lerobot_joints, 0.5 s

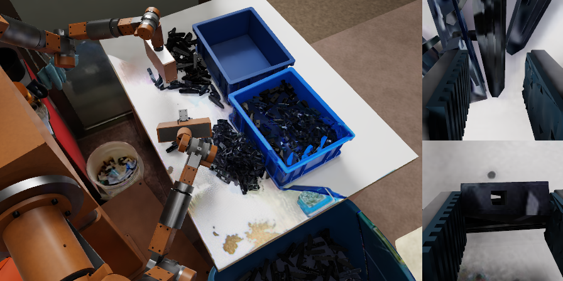R joints 117 -100 -116 -84 24 73 -28, 440 81 61, 39 59 -71, 85 -53 3, 35. L joints -124 -75 137 -95 -36 106 -41, 498 291 44, 0 0 -100, -14 -99 0, 24. Camera 113 -465 988, 32 40 -86, 78 -63 0
{"right_j1.pos": 117.4, "right_j2.pos": -100.1, "right_j3.pos": -116.0, "right_j4.pos": -84.5, "right_j5.pos": 23.6, "right_j6.pos": 72.8, "right_j7.pos": -28.4, "right_grip.pos": 39, "left_j1.pos": -123.8, "left_j2.pos": -74.7, "left_j3.pos": 137.2, "left_j4.pos": -94.6, "left_j5.pos": -35.6, "left_j6.pos": 106.1, "left_j7.pos": -41.2, "left_grip.pos": 27}

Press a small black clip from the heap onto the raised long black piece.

{"right_j1.pos": 116.5, "right_j2.pos": -99.0, "right_j3.pos": -115.2, "right_j4.pos": -82.1, "right_j5.pos": 25.0, "right_j6.pos": 70.0, "right_j7.pos": -29.3, "right_grip.pos": 26, "left_j1.pos": -121.6, "left_j2.pos": -74.2, "left_j3.pos": 137.8, "left_j4.pos": -95.1, "left_j5.pos": -34.3, "left_j6.pos": 104.4, "left_j7.pos": -41.4, "left_grip.pos": 25}
